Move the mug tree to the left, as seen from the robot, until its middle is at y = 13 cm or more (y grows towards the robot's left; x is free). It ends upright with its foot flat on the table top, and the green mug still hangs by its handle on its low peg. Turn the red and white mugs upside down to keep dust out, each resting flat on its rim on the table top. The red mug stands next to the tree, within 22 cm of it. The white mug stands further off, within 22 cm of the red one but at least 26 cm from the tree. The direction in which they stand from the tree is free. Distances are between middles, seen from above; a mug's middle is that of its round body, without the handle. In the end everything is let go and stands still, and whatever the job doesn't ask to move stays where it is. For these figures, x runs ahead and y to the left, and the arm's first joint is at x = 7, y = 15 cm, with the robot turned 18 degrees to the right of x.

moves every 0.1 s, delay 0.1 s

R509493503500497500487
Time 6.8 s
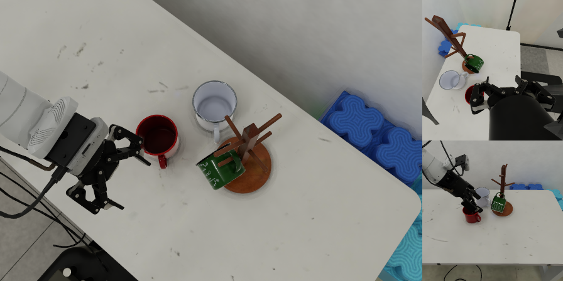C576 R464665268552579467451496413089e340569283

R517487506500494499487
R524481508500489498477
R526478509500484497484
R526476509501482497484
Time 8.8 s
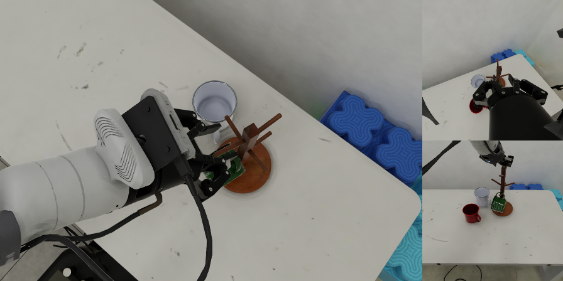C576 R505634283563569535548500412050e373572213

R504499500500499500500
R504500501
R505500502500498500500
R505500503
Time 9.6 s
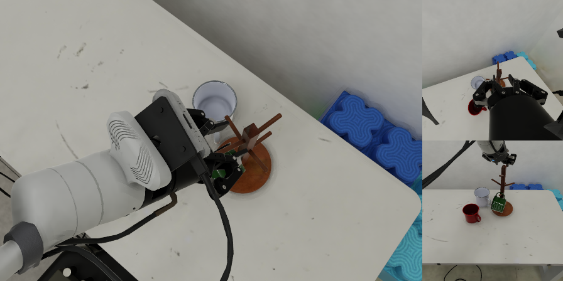C576 R508634284562569538552500415050e376572215

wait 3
R505507505
R510514509
R511519511
R511519510
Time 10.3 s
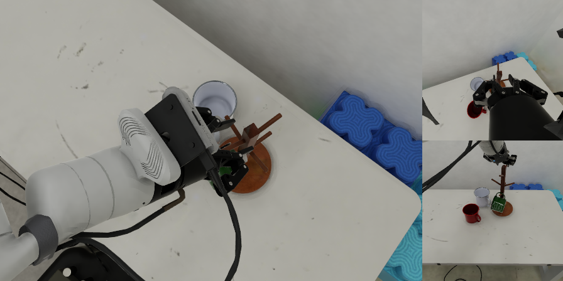C576 R511636286563568538552500414050e378572217

R511516509e510500515
R510515508e509499515
R510513505
R509511505
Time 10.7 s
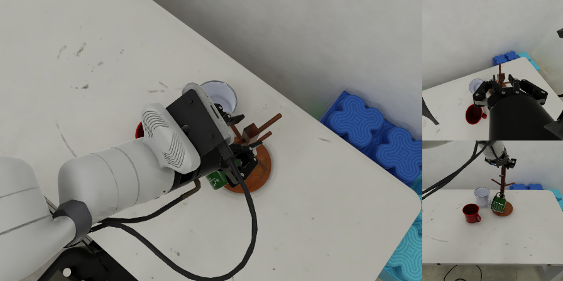C576 R515643290562568538552500414050e383572221

R507509505500500500488
R506508505500500500488
R503504503500500500460
R501502501500500501461e499498509
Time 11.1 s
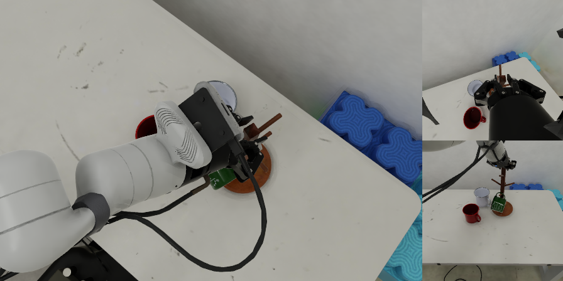C576 R518646291563569537552499414033e385573223

R500499500500500500474e497497509
R501499499500500500478
R499492496500501500478
R497485493500502500478
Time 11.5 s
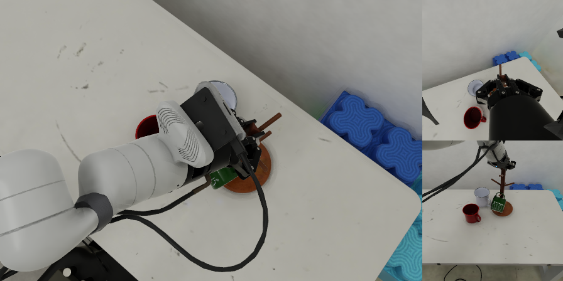C576 R518646291562569537552500414022e385572225

R498486495
R501488499
R502493501
R501494501
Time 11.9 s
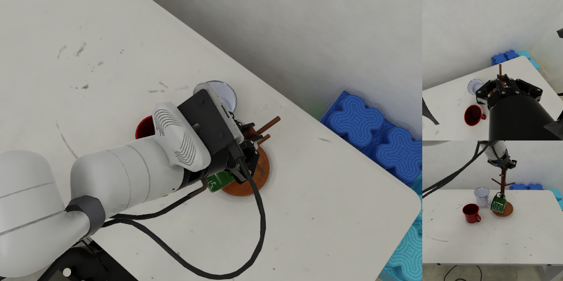C576 R517644290562570536551500414022e384572225

R501494501
R501494501
R501494501
R501494501
R501495501
R501497500
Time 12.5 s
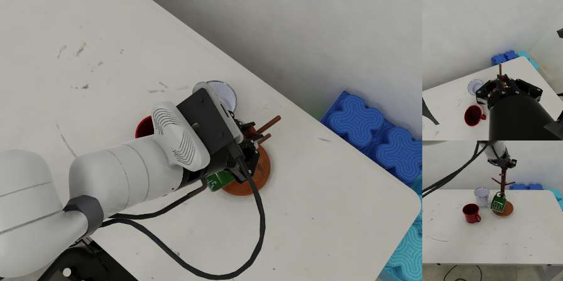C576 R517643290562569536551500414022e383571225

hold
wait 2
R495496490501503499490
R490494480501506499490
R483494473500508500490
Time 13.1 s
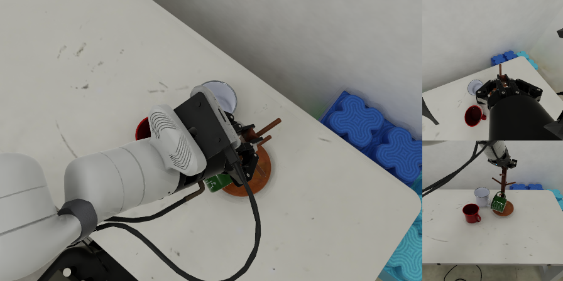C576 R516642287564569535548501412022e381571225

R480495472499508500490
R482497476499507500490
R480498477500508500490
R476499476500509499490
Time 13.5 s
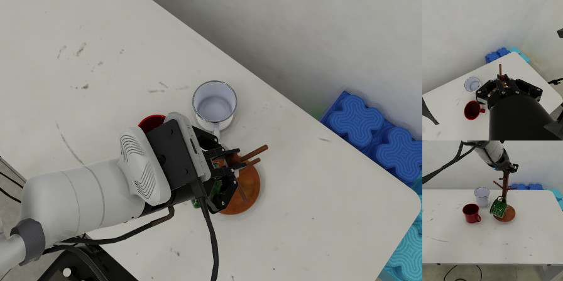C576 R509641276567569527537501407022e369567226

R478499479499508499490
R476499481499508500490
R472500481500510500490
R474499483499509500490
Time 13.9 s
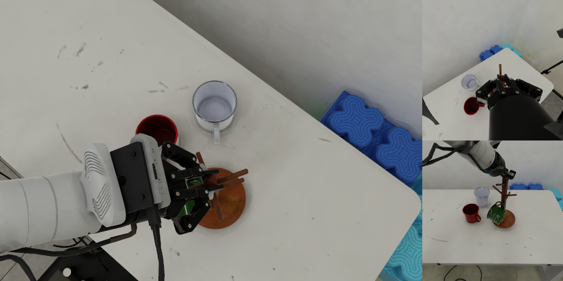C576 R499641268570569518525501403022e355564231

R472499486499509500490
R468500487499510500490
R471500489499508500490
R471499492499509499490
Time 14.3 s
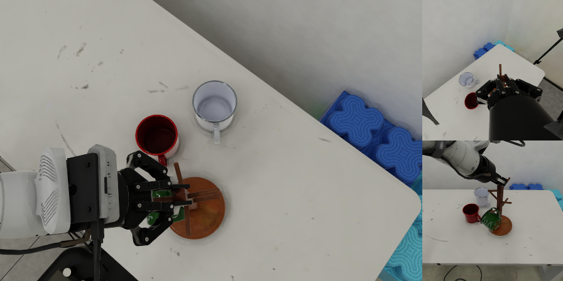C576 R487641263572569508511500401022e341562240

R466500494500510500490
R469500496499508500490
R470500498499509500490
R467500501499510500490
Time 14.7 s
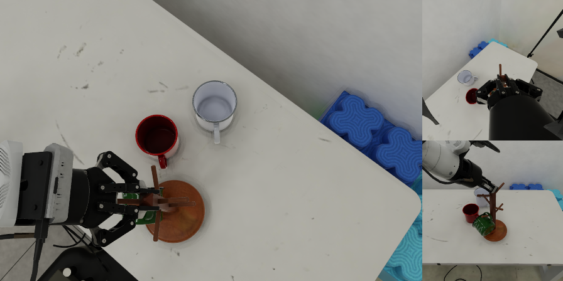C576 R475641261572569499498501400022e327564252

R470500502498508500490
R470499505499508500490
R467500508499509500490
R471500508499507500490
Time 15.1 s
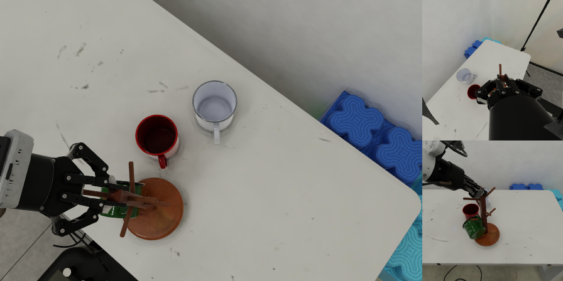C576 R462641263571569490485501401022e314569266

R473500509499507499490
R470500512499508500490
R469500515498508500490
R471498515499507500490
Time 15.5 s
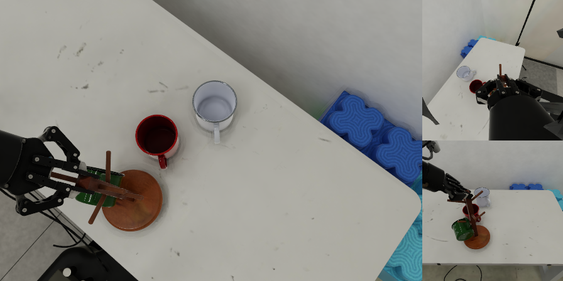C576 R449641268570569481473501404022e303576279

R473498517499507499490
R473498518499507500490
R474498520499507500490
R475498520499507499490
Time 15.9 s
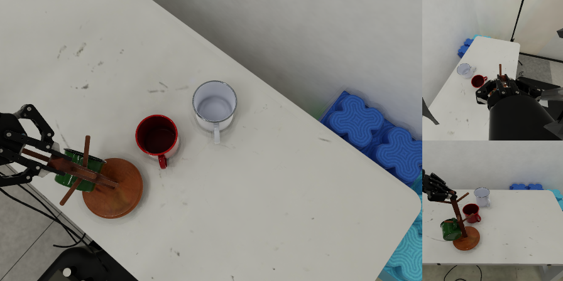C576 R438641276567569474463501407022e295586291

R477499520499506499490
R478500519499506500490
R480500518499505500490
R483501517498504500490
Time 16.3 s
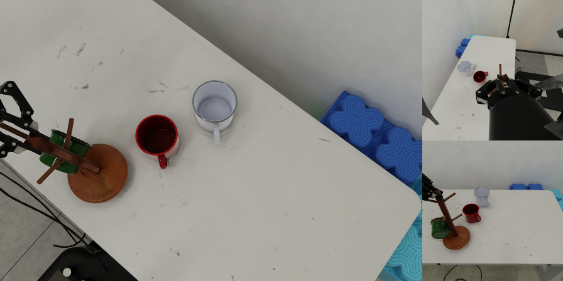C576 R428641285565569468455501411022e290594299

R490501510
R493501508499502500490
R492503508500503500490
R492503508
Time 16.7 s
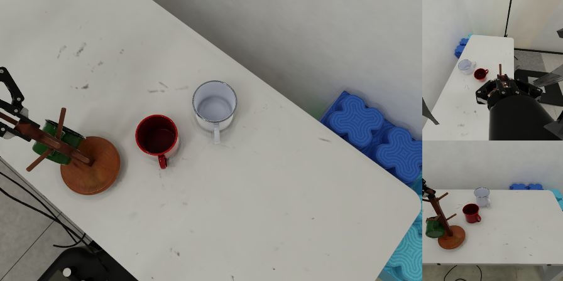C576 R423641290564569465451501413022e289599304

R494504504499502500490
R496505502
R497506502
R497505501
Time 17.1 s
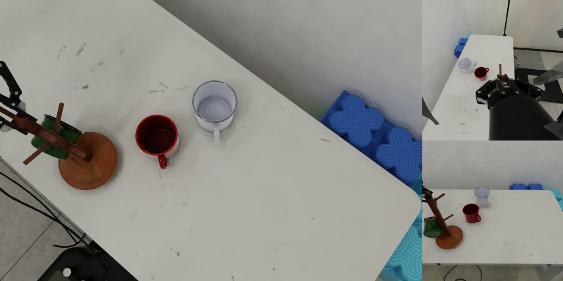C576 R421643293563568464450500413022e288602306

R498504499
R500505498
R500506497
R500505497
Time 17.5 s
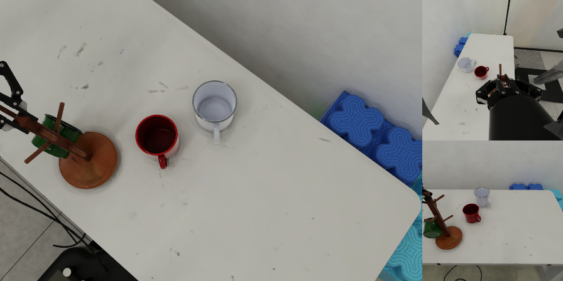C576 R421645293563568464450500413022e287603307

R499503497
R500501498
R500501498
R500501498
R500501498
R500501498
R500501498
R500501498
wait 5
R500500500500501501525
R500500500500501501525
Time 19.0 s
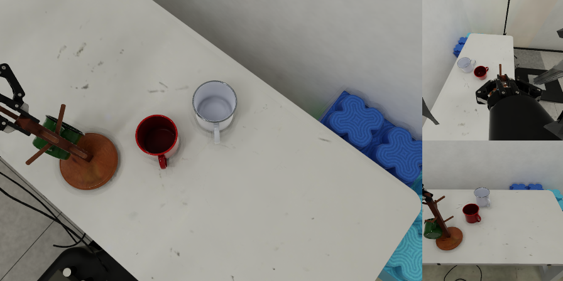C576 R421646293563568463449500414024e287604307

R500500501500500500520
R499501502500500500505
R491492506
R484484511
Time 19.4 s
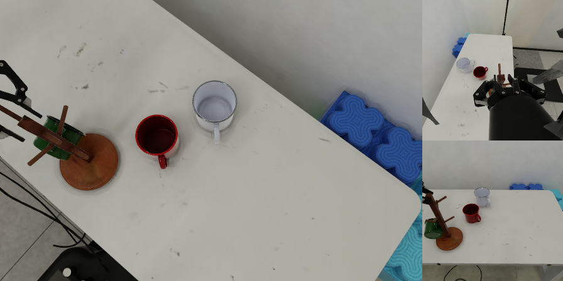C576 R420645293562569462448499414046e288603308

R498474513
R513469512
R527478508
R533490505
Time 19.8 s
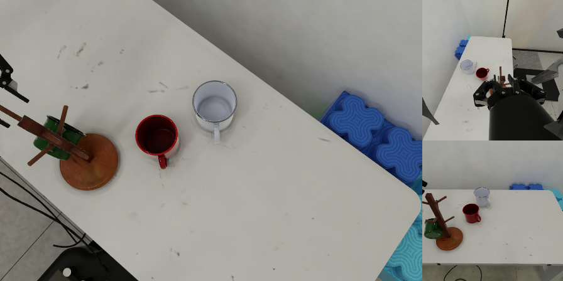C576 R421635296563568462448500414046e292599307

R531497504
R531502502504503506500
R533508500507506510500
R529509499506506510500
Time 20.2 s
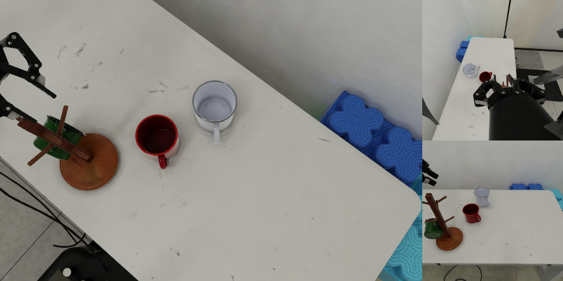C576 R434633296558572463446501416046e307589306

R527514499507507511500
R529518499509509512500
R521514499506506509500
R517516499506506509500
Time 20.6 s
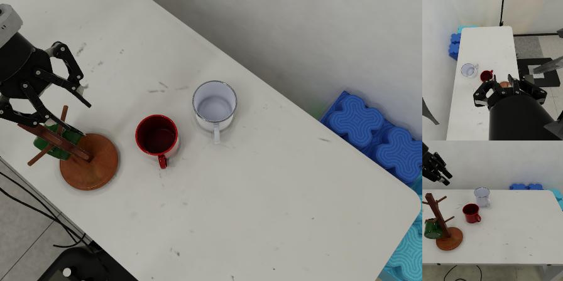C576 R445637295543583465436500423046e332579303

R519520499510509511500
R524525497512511513500
R522526497512511513500
R519527497513511512500
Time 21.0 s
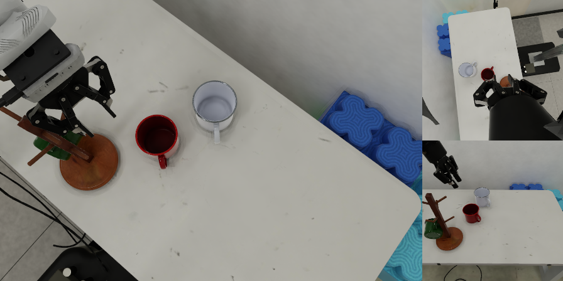C576 R452645293526593472426500432046e354576297

R518527496514511511500
R516526496514511511500
R515526496514510511500
R514528497514510510500
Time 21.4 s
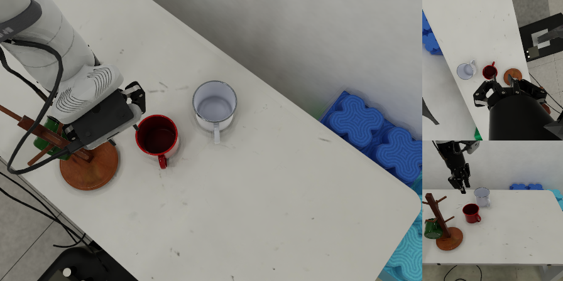C576 R460657292506599491415500447046e377575285

R513529496515511509500
R511529496516511508500
R510530496516512508500
R509530497515511507500
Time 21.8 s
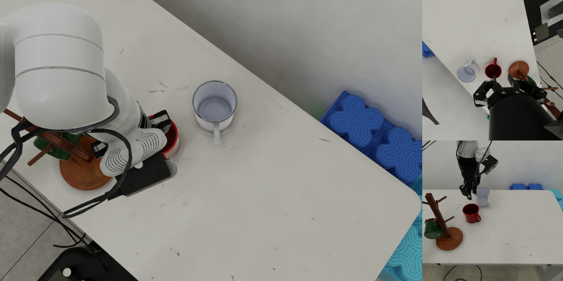C576 R465667290496599510409501459046e390576274

R509530497514510506500
R504518498508506504500
R503516498507504503500
R504517501508505502500
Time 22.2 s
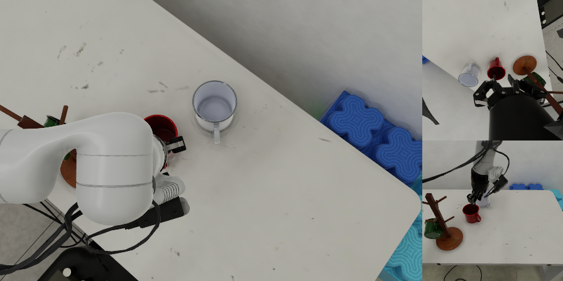C576 R468676289492596527405500470046e397578263

R502516499507505503500
R501512501506503502500
R502511502505502501500
R501510501504503501500
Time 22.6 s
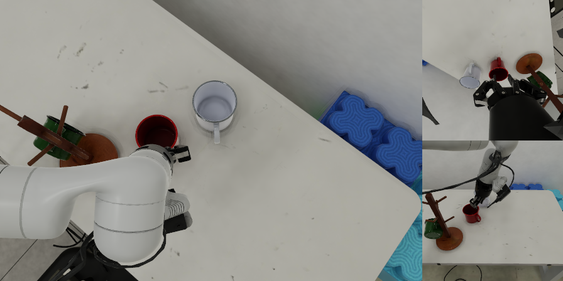C576 R469683288491593535403500476046e400578258

R501507502503502501500
R500505502503501501500
R500505503503501501500
R500505503
